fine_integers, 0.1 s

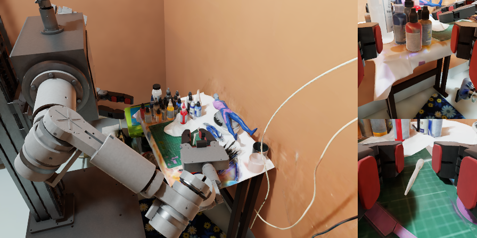R 481 26 26, 16 95 -27, 99 -17 -1, 52. L 199 278 57, 88 -47 -9, -47 -88 -5, 106. Camera 139 -895 884, 22 75 -62, 96 -27 0
48103,2610,2564,-15468,-12973,-11712,5184,19938,27819,5702,20480,-5596,18926,10600

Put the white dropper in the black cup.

48081,2615,2564,-15459,-12974,-11720,5251,19753,27576,5779,20440,-5554,19009,10587
